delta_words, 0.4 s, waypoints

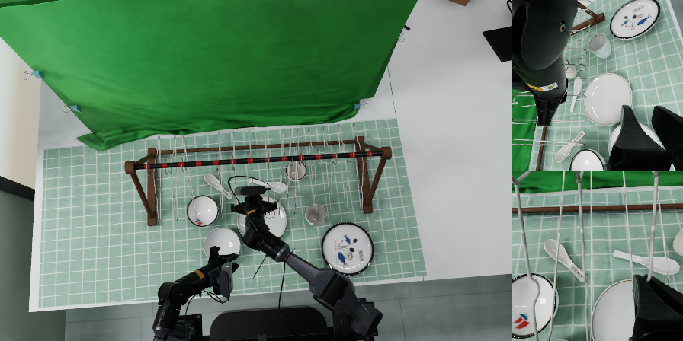R -10 1357 254, -4 78 63, 100 0 7, 2. L -66 1282 41, 66 64 39, 5 49 -87, 25. Camera 1524, 0 97 24, 100 0 0

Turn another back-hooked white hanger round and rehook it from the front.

R left 1 up 5 tipaway 1 close 2 L right 0 open 1
